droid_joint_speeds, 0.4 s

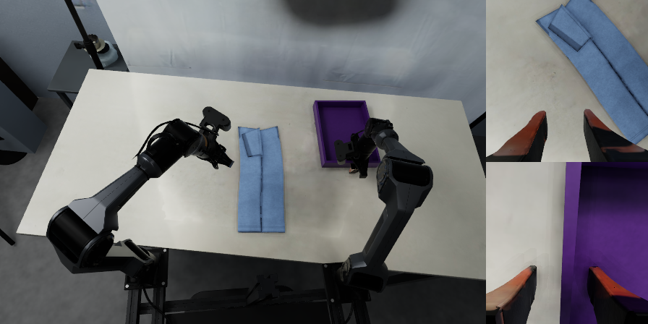R joints -14 125 -82 0 55 -104, 394 -354 21, -2 0 -100, 100 7 -2, 50. L joints -38 82 -70 6 60 -5, 300 113 218, 36 -21 -91, -52 -85 -1, 35. Camera -104 21 952, 46 1 -89, 7 -100 2

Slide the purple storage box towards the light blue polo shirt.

[0.00, 0.00, 0.01, 0.00, 0.00, 0.00, 0.90, 0.00, 0.00, 0.00, 0.00, 0.00, 0.00, 0.64]
